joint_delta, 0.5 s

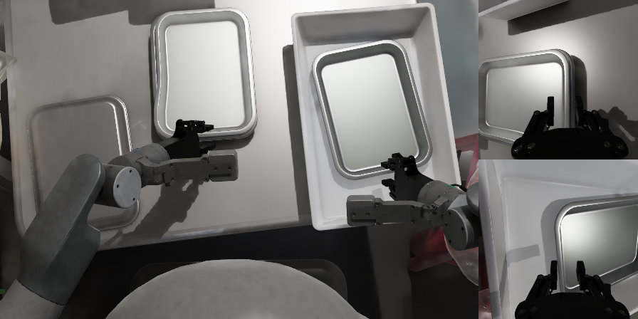R joints 9 76 -57 -115 -9 19 20, 322 -264 67, 43 27 -86, 88 8 47, 25. L joints 1 25 29 -105 40 16 -51, 388 50 80, 43 -52 -74, -88 -6 -48, 26. Camera 118 -2 1200, 20 0 -98, -2 -100 0

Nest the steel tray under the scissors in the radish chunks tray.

R511476492560463432514501 L529487474483488541525543
